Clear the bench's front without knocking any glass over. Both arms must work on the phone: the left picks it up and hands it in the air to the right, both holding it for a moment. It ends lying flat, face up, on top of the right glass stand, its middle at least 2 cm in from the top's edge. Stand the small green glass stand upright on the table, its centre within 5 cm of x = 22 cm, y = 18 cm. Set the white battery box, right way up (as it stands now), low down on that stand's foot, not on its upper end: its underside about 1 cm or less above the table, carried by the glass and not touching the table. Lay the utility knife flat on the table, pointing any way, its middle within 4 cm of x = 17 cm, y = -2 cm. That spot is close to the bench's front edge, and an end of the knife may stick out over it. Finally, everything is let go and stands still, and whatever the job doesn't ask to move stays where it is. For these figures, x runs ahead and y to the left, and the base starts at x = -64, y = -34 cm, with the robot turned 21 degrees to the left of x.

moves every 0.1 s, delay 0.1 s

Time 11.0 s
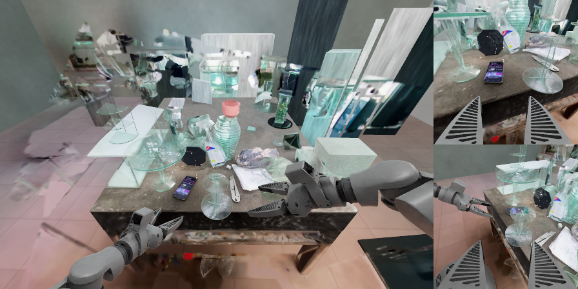C536 R531624341433565537547499588098e609595236 L454664354530554579594499465093e421595204 E500536

B521503500
B521503500
B521503500
B521504500
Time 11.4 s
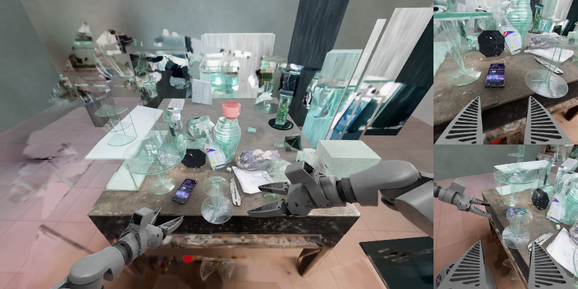C536 R527622340434565538548499588098e605593235 L450663354530554578594499465093e416593204 E500536

B522504500
B522504500
B522503500
B522503500
